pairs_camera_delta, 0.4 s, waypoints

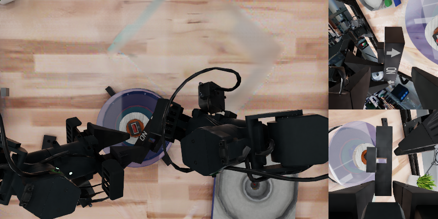R -4 27 632, -71 -11 70, -65 -28 -70, 24. L -59 59 625, 82 -19 54, -57 -43 70, 44. Camera 856, 0 0 -100

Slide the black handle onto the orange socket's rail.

R: position x=+0 y=+0 z=+0 grip=-24 | L: position x=+25 y=-11 z=+16 rotation rx=-1.0 ry=+0.5 rz=+1.4 grip=-1
